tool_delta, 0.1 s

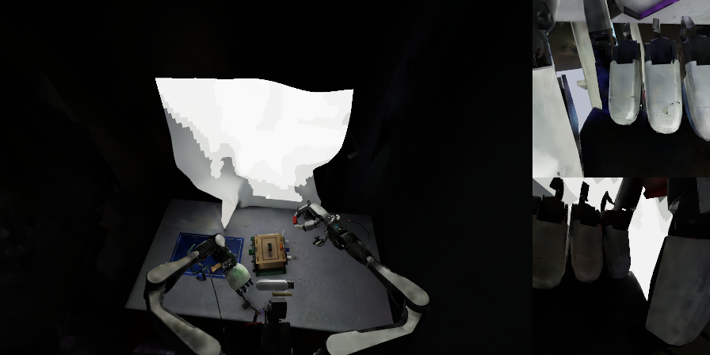R 145 957 540, -100 5 -1, 1 -5 -100, 28, tips 43 99 69, 47 45 75, 26 76 6, 41 75 -7, 54 72 -21. L -137 1150 328, -42 84 -34, 72 8 -69, 25, tips 45 -96 68, 45 -45 70, 25 -71 7, 30 -78 -18, 50 -69 -22. Camera 1209, 0 77 64, 100 -1 0

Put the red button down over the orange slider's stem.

R512521532495482498472t500500500 L500500500500500500505t500501500i500499500r500500500
